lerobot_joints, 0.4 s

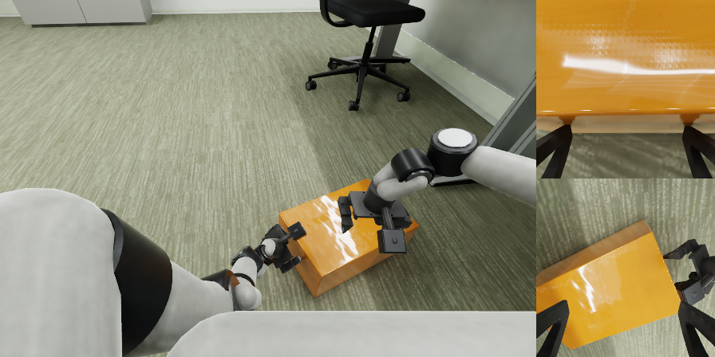R joints -30 61 -41 -118 -45 -51 -74, 406 -167 383, 2 2 -100, 0 100 2, 89. L joints -1 -17 15 -42 -68 -18 -32, 519 -31 111, 43 -59 -68, -88 -44 -17, 89. Torso joints 161. Base. Camera 63 59 879, 71 -1 -70, 0 -100 2
{"right_j1.pos": -29.9, "right_j2.pos": 61.0, "right_j3.pos": -40.5, "right_j4.pos": -118.1, "right_j5.pos": -45.0, "right_j6.pos": -50.7, "right_j7.pos": -74.3, "right_grip.pos": 99, "left_j1.pos": -1.3, "left_j2.pos": -17.4, "left_j3.pos": 14.5, "left_j4.pos": -41.9, "left_j5.pos": -68.1, "left_j6.pos": -18.3, "left_j7.pos": -32.4, "left_grip.pos": 99, "t1.pos": 160.6, "forward.pos": 0.0, "left.pos": 0.0, "turn_left.pos": 0.0}

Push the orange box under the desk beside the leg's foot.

{"right_j1.pos": -32.3, "right_j2.pos": 62.6, "right_j3.pos": -40.7, "right_j4.pos": -119.4, "right_j5.pos": -41.1, "right_j6.pos": -50.4, "right_j7.pos": -75.8, "right_grip.pos": 99, "left_j1.pos": -3.9, "left_j2.pos": -18.4, "left_j3.pos": 14.5, "left_j4.pos": -42.0, "left_j5.pos": -68.5, "left_j6.pos": -17.1, "left_j7.pos": -35.4, "left_grip.pos": 99, "t1.pos": 141.8, "forward.pos": 0.0, "left.pos": -0.1, "turn_left.pos": 0.0}
